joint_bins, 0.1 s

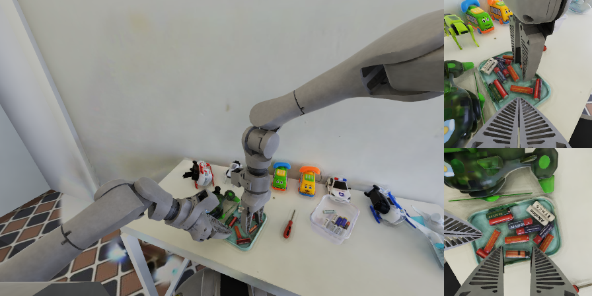R joints 25 -18 -132 -89 140 -53 -23, 198 -72 22, 0 0 -100, 67 -74 0, 56. L joints 77 48 26 -131 -17 59 -42, 171 15 19, 25 -63 -74, -93 -36 -1, 0. Base. Camera -240 25 566, 89 1 -46, 0 -100 -2

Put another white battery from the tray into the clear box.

129 128 128 128 125 126 131 132 128 128 128 128 128 128 128 0 128 128 128
